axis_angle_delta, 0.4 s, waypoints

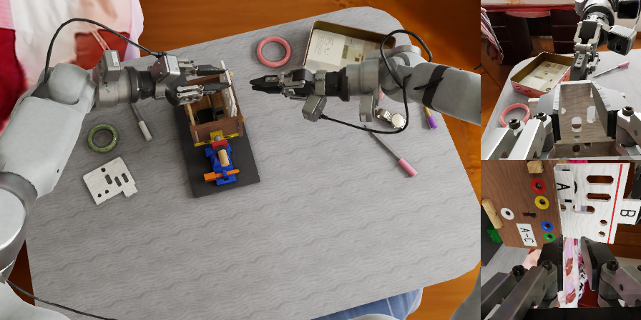R 604 -106 207, 37 90 -24, 9 23 97, 20. L 607 -38 263, -1 -94 -33, -100 1 1, 27. Camera 106 63 1254, 31 -9 -95, -26 -97 0

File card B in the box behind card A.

right rotation: -0.93 -0.32 0.18 0.1; gripper: 1.9
left position: 0.0 0.2 -1.1; rotation: 0.99 0.02 -0.11 0.5; gripper: 0.0
